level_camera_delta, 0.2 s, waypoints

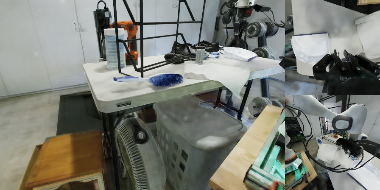R 597 104 1033, -1 100 2, -80 1 -60, 35. Camera 253, -1 43 90, 100 1 0

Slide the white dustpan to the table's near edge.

R520516530497496499500
